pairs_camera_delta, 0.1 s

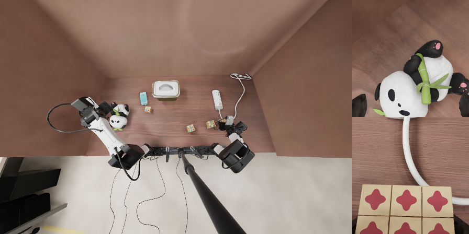R 420 49 884, 1 -41 91, 100 2 0, 58. L -494 -45 660, -47 -19 86, 69 -69 22, 82. Camera 891, 0 -30 -95

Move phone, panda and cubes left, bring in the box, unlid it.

R: position x=+1 y=-2 z=-4 rotation rx=+0.3 ry=+0.2 rz=-0.1 grip=-19 | L: position x=+0 y=+0 z=+0 grip=-1
